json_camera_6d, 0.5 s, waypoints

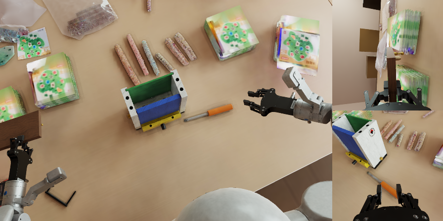R 260 -36 1003, -80 -20 56, 48 -77 42, 28. L -442 94 1009, -10 -85 51, 22 48 85, 14. Camera 1126, 0 -28 -96
{"right": {"position": [0.260, -0.036, 1.003], "rotation": [-0.343, -0.606, -0.718, 0.485, -0.769, 0.417], "gripper": 0.028}, "left": {"position": [-0.442, 0.094, 1.009], "rotation": [0.970, -0.196, -0.144, 0.223, 0.481, 0.848], "gripper": 0.014}}

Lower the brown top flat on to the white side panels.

{"right": {"position": [0.160, 0.049, 1.007], "rotation": [-0.295, -0.580, -0.759, 0.067, -0.805, 0.589], "gripper": 0.029}, "left": {"position": [-0.324, 0.078, 0.928], "rotation": [0.850, -0.237, -0.471, 0.476, 0.730, 0.491], "gripper": 0.000}}
